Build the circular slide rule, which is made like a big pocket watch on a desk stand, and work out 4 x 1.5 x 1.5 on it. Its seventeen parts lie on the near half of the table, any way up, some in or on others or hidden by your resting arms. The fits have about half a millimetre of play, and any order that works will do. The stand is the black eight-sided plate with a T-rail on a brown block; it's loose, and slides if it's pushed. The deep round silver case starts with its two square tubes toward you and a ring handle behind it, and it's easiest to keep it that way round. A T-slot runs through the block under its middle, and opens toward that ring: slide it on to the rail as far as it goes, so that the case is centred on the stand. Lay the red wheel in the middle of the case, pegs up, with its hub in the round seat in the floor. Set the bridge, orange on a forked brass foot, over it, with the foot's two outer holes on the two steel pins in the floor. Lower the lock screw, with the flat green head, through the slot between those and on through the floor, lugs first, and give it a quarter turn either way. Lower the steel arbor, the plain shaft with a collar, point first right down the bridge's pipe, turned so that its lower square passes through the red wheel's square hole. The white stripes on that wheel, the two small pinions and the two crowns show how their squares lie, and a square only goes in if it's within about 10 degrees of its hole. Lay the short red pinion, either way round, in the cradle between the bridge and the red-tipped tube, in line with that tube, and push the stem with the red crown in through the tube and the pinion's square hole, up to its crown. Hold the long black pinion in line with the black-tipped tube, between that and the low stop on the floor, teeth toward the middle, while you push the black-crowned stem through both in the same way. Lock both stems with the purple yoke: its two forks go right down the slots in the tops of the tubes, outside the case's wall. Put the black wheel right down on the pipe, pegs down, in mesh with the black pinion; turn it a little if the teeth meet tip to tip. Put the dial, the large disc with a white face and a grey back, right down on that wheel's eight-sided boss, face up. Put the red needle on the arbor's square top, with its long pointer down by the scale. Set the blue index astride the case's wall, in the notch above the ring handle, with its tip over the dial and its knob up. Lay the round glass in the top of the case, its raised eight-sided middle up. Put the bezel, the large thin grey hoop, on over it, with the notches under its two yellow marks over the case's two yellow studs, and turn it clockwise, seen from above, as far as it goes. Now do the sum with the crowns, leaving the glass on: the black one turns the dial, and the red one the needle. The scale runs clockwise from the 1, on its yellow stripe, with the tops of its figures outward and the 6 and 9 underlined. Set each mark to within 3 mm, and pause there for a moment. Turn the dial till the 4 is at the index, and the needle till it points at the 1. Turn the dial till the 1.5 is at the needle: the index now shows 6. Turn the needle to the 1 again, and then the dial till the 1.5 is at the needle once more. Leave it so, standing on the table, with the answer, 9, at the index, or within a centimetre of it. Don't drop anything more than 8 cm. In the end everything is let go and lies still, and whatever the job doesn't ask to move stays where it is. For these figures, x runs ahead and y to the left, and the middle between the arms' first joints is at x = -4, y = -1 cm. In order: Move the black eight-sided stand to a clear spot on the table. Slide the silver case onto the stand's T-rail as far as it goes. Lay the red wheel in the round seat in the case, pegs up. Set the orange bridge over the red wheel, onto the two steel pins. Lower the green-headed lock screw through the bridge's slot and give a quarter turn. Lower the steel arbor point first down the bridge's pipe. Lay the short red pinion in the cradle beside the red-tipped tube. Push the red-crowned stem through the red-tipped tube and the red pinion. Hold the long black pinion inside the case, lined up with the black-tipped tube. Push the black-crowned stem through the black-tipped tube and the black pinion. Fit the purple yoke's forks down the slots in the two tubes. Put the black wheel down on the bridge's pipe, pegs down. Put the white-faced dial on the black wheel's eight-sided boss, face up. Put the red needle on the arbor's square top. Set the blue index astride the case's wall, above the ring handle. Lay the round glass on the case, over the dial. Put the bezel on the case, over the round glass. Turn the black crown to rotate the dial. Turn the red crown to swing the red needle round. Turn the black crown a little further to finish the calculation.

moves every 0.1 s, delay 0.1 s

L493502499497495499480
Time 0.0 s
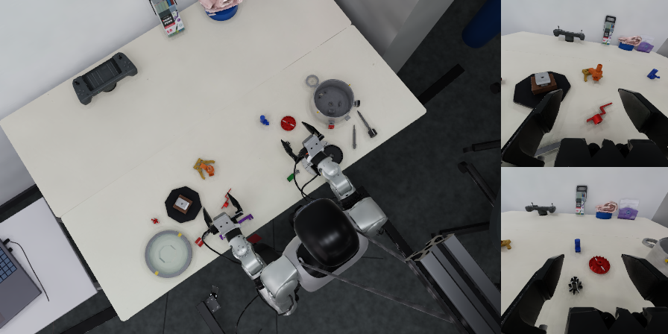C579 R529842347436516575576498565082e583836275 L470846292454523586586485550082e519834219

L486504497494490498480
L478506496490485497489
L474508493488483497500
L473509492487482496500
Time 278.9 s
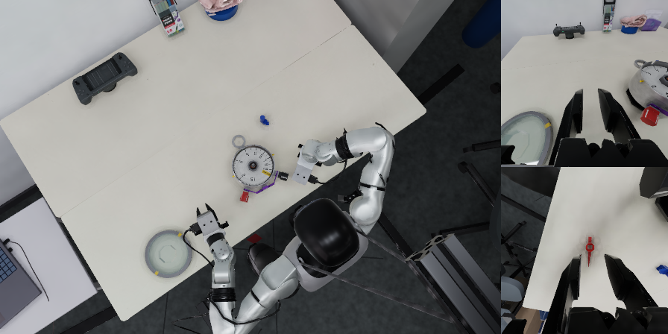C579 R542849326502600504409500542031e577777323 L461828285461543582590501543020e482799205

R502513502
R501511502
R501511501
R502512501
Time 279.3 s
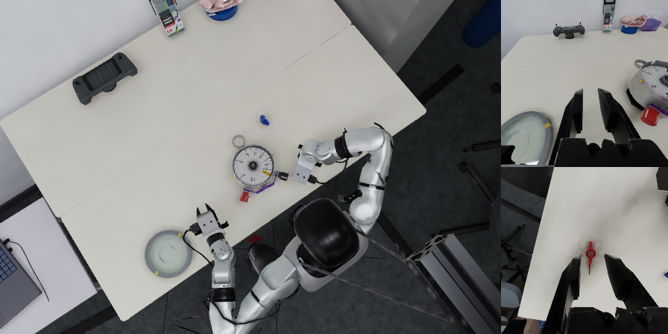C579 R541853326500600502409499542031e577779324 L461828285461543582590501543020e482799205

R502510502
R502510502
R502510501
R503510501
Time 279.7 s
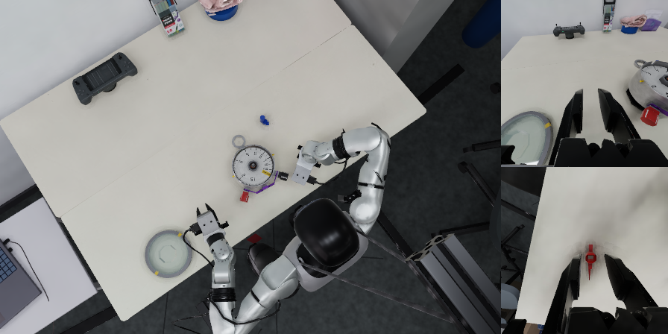C579 R541856326500600502409499542031e576781325 L461828285461543582590501543020e482799205

R503507501500500499476
R502504501500500499476
R502502500500500499488
R502502500500500500493
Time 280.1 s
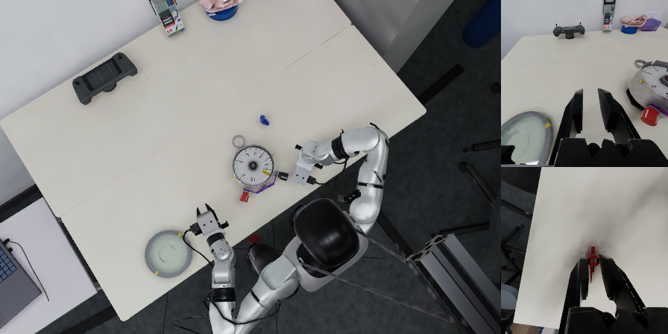C579 R541857326501600502409499542016e575782325 L461828285461543582590501543020e482799205

R502502500500500500493
R502502500500500500493
R503502500
R503502500
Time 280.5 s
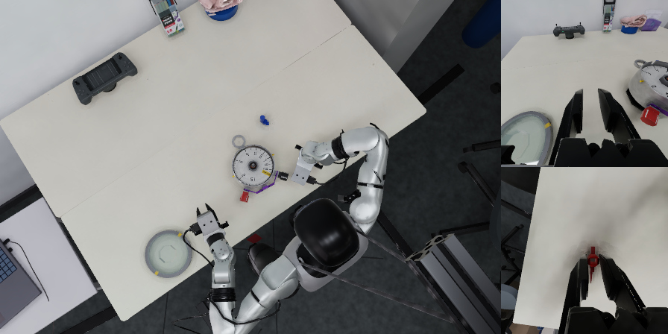C579 R541857327500600503409499542016e575782325 L461828285461543582590501543020e482799205

R502502500
R502502500
R502502500
R502502500
R502502500
R502502500
R502495500
R502487500
R495474498499503500490
R488465496498505501490
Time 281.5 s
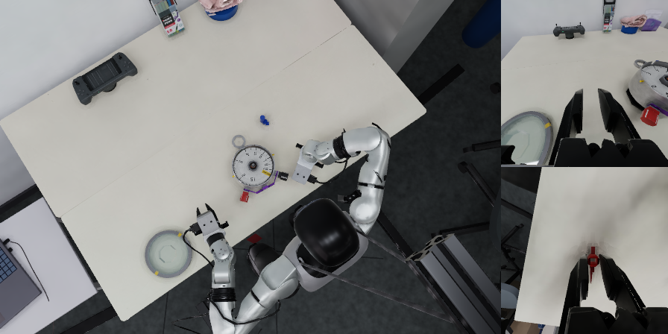C579 R542853327500600503410499543016e576779324 L461828285461543582590501543020e482799205

R475456493495509503490
R468451492494512505490
R458451490493516506490
R453453490492519507490
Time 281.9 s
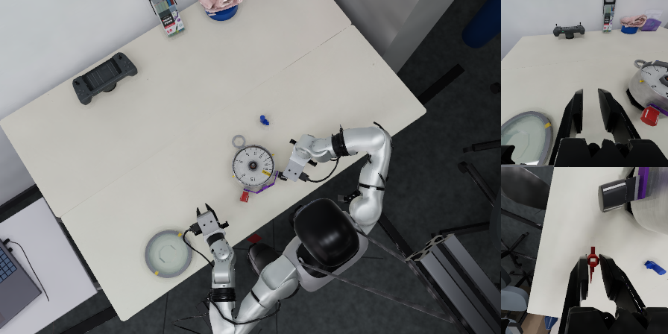C579 R532837325496600499416498554016e572773323 L461828285461543582590501543020e482799205

R455462491492518507490
R458469494493518507490
R462474495494516507490
R460478494494516507490
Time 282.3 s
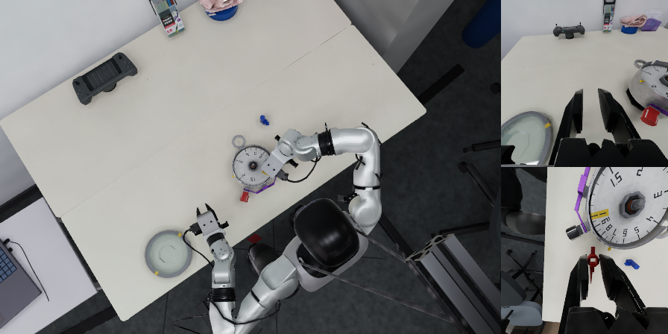C579 R517828322490599492428498569016e563771321 L461828285461543582590501543020e482799205

R459481495494516507490
R462485495494515507490
R468492498495513507490
R473498498496511506490
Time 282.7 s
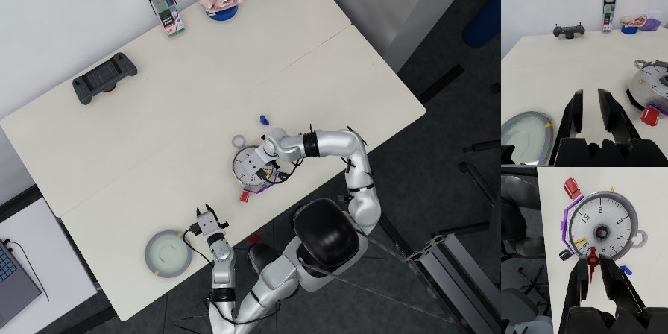C579 R505824319482598488440499580016e554772319 L461828285461543582590501543020e482799205

R478503498497509504490
R482502499498508504490
R486500500498506504490
R491501500499504503490
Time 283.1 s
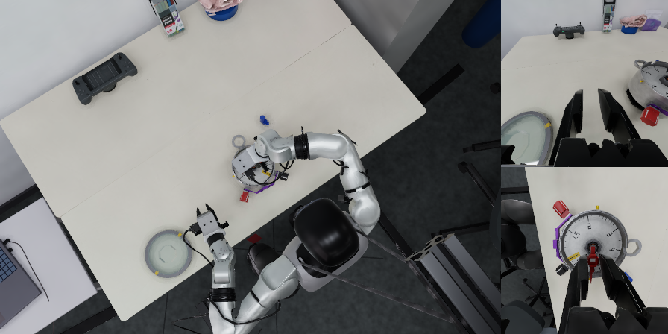C579 R499827319478597487447500585016e549774318 L461828285461543582590501543020e482799205

R495502500
R497504500
R497504499
R496504499
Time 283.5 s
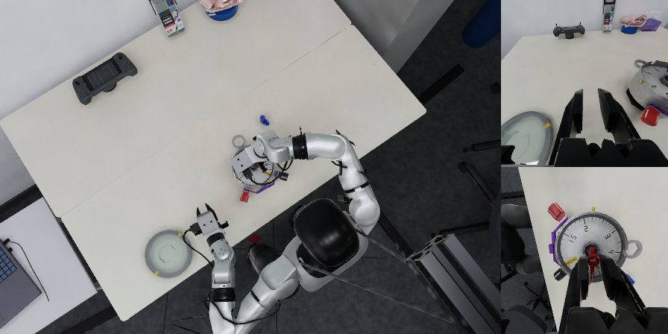C579 R499830319478597487449500586016e549776319 L461828285461543582590501543020e482799205

R496502498
R496499499e500506501
R497498499e500505501
R498498500
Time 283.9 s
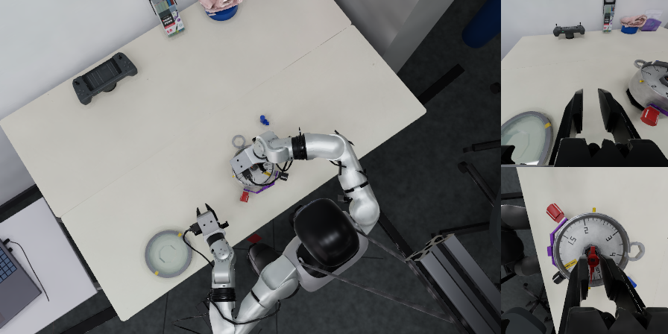C579 R498831319477596486449500586016e548778319 L461828285461543582590501543020e482799205

R498496500
R498496500
R498496500
R498497500
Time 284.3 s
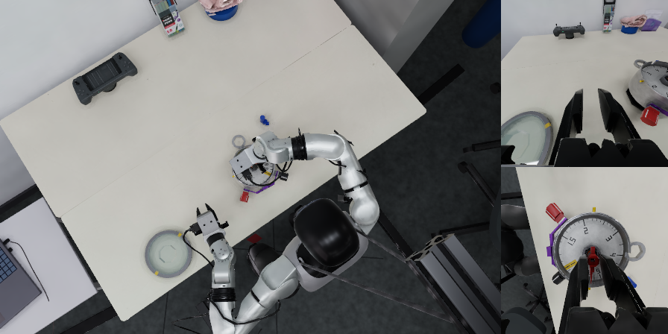C579 R498831319477596487449500586016e548778319 L461828285461543582590501543020e482799205

R499497500
R499498500
R499498501
hold
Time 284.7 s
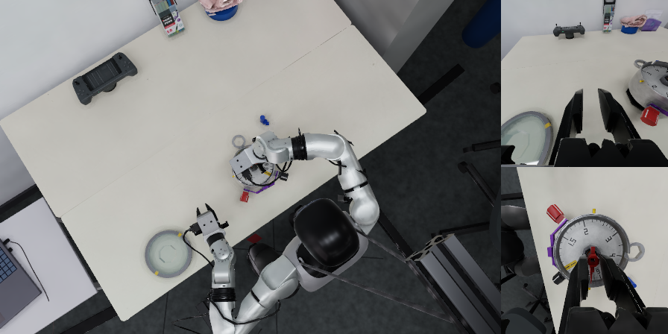C579 R498830318477596486449500586016e548778319 L461828285461543582590501543020e482799205

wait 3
R500500500
R501501500
R501503500
R501505499
R501507499
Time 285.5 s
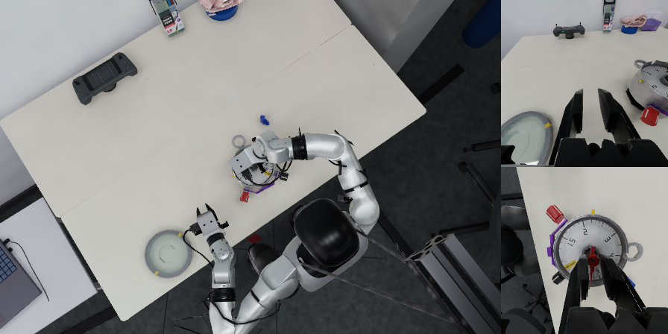C579 R497830319476596487449499586016e548778319 L461828285461543582590501543020e482799205

R501508499
R500508498
R500508499
R500508499
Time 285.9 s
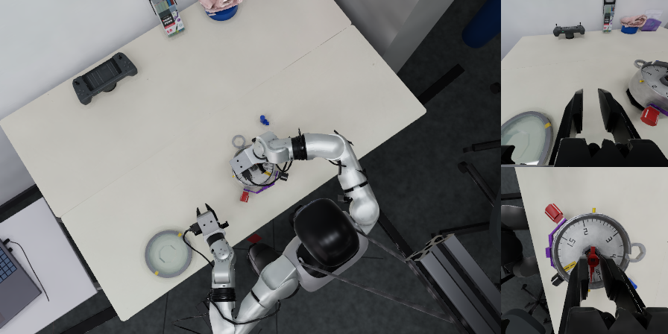C579 R497832319476596487449499586016e548779319 L461828285461543582590501543020e482799205

R500508499
R500507499
R500505499
R500504499
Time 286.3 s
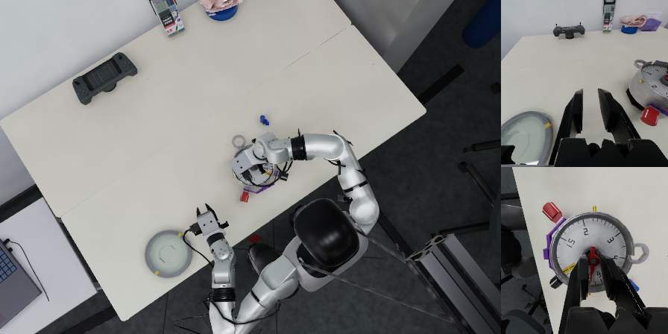C579 R497834319476596487449499586016e548780319 L461828285461543582590501543020e482799205

R500504499
R500503499
R500503499
R501503499
R500500500
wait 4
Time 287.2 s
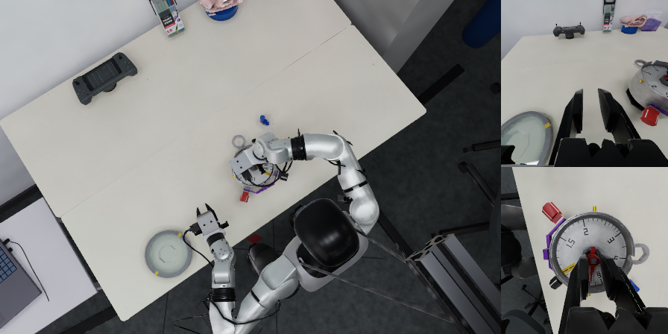C579 R497834319476596486449500586016e548780319 L461828285461543582590501543020e482799205

R500500500500500500514
R500500500500500500512
R500500500500500500509
hold
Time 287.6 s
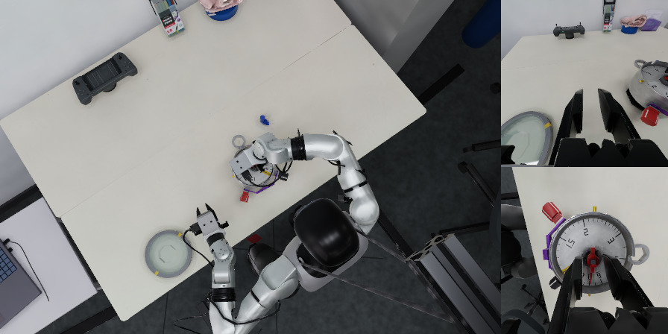C579 R497834318476596486449499586026e548780319 L461828285461543582590501543020e482799205

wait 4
R502493501
R504486502
R506476506500503502500
R507471508500506503500
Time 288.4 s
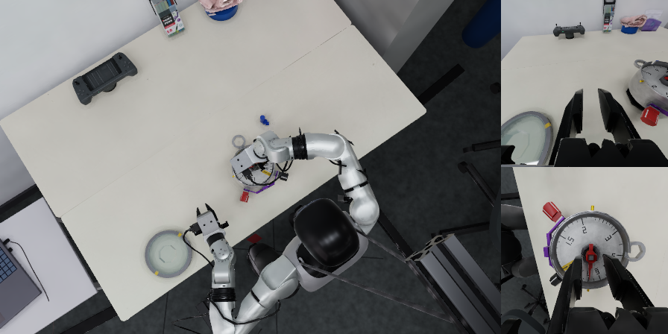C579 R498830320475596488450498587026e550778320 L461828285461543582590501543020e482799205

R507474513500512506505
R505480514500515507505
R504488517500518509500
R503494518500519509500
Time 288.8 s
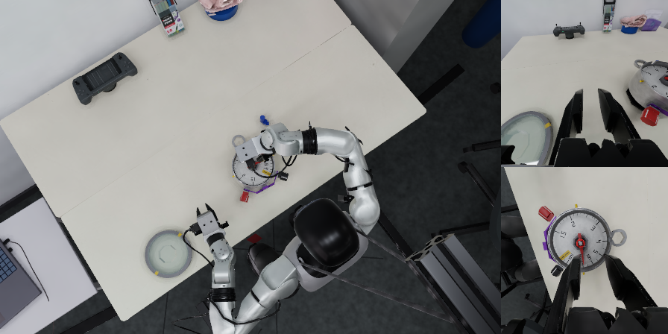C579 R501823327466594494466494594031e555776321 L461828285461543582590501543020e482799205

R503497518500519509500
R503498519501519509500
R503500519501519510500
R503501519500519510500
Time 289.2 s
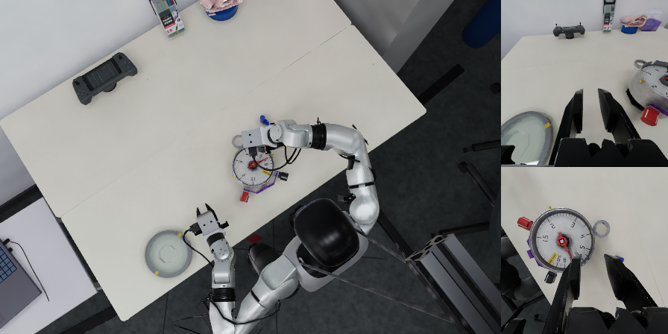C579 R503824334457590505492490599031e560781324 L461828285461543582590501543020e482799205

R502502519500519510500
R502502519501519510500
R502505520501519511500
R503506521501519511500
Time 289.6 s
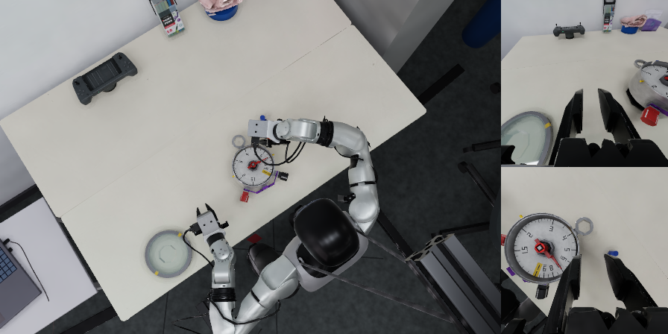C579 R505827342451585517517490598031e564788325 L461828285461543582590501543020e482799205

R501506521502519512500
R500507521502519511500
R501510521502519511500e511516499
R500511521502518512500e510516498
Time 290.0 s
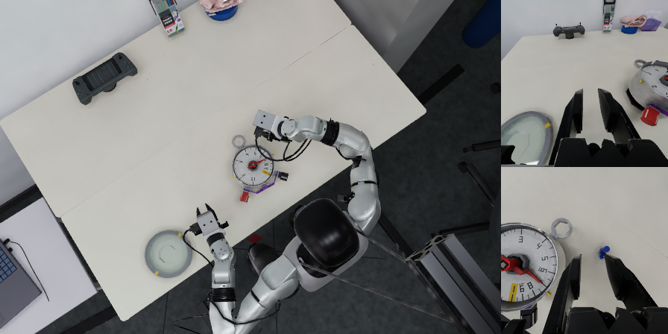C579 R506833350448579532541491591031e568796325 L461828285461543582590501543020e482799205

R501515519501517511500
R501517516501515509500
R498511514501512509500
R497504510502508506500
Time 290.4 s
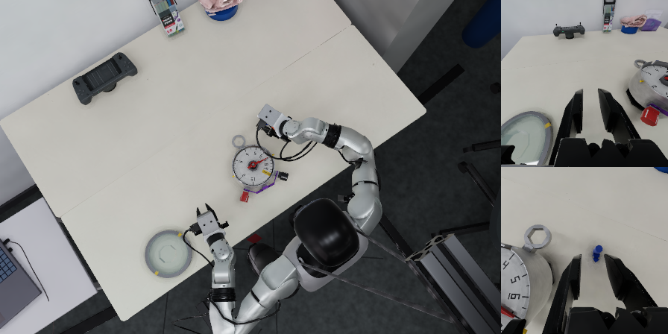C579 R507840355448574542558495581031e570801324 L461828285461543582590501543020e482799205

R498503508502506504500
R498505506501505504500
R499507505501505504500
R499505505501504504500
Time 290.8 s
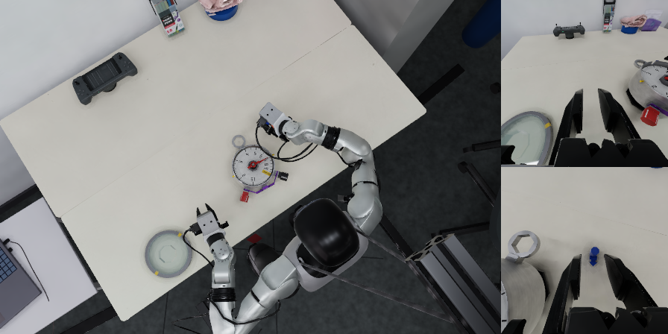C579 R508843358449572547564496576031e570804323 L461828285461543582590501543020e482799205

R499503504501503503500
R499503505501503503500
R498504503500503503500
R498504503500503503500
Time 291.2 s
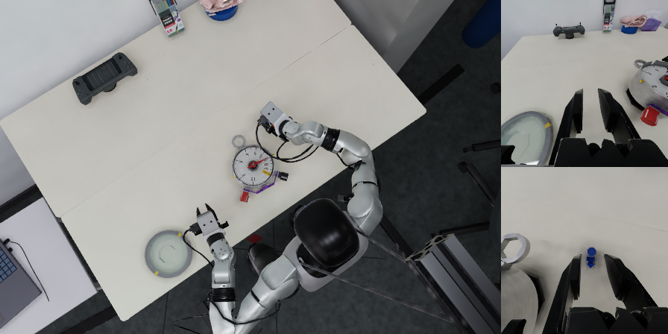C579 R508845360449571549568497573031e571806322 L461828285461543582590501543020e482799205

R498501501
R498498500
R498497499
R498498499
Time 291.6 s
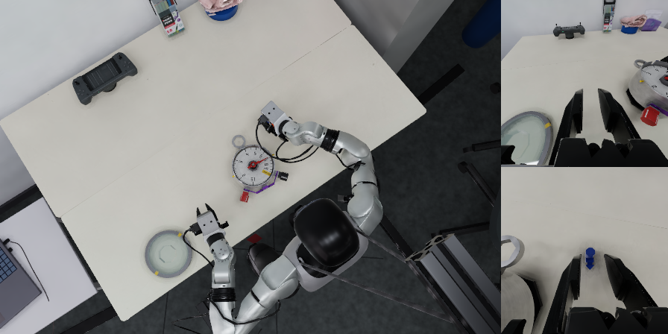C579 R508846360449570551569498572031e570807322 L461828285461543582590501543020e482799205

R498498499
R498498499
R498498498
R498498498
R499499499
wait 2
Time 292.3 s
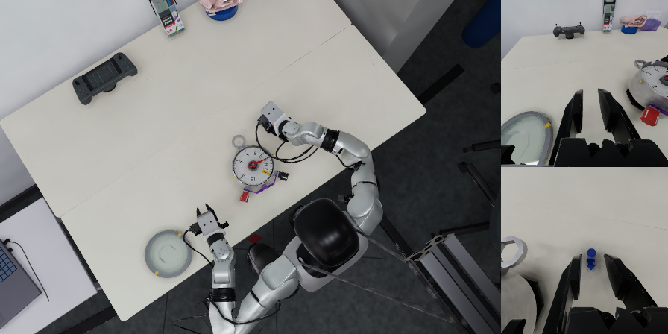C579 R508845360449570550569499572031e570807322 L461828285461543582590501543020e482799205

R499508501499501498500
R499514502499502497500
R500517503499503495500
R500510504500502497500
R498507505
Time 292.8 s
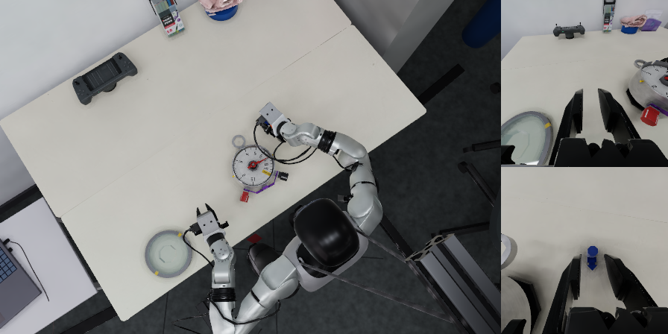C579 R507850360452572550571498571031e568808321 L461828285461543582590501543020e482799205

R497505506
R495505505
R497505505
R496505505
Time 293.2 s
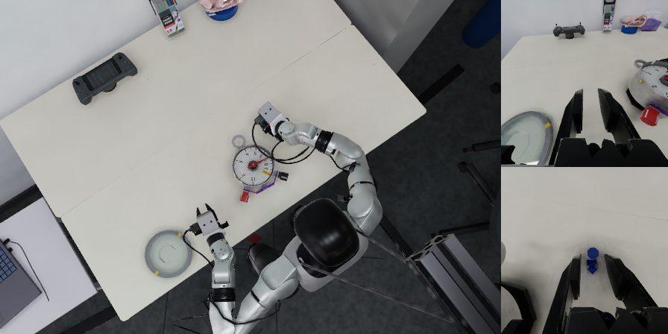C579 R506852361453572550571498570031e566808321 L461828285461543582590501543020e482799205

R496505505
R496504505
R498502504501500499477
R499500502501500499477
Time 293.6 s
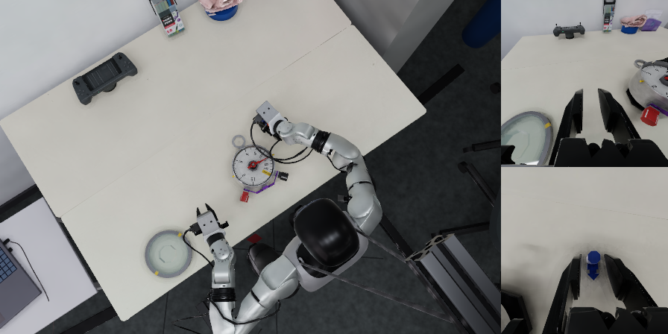C579 R505854363453572550572498570021e564809321 L461828285461543582590501543020e482799205

R499499501501499499487
R499499500501499499493
R499499500501499499493
R499499500501500499493
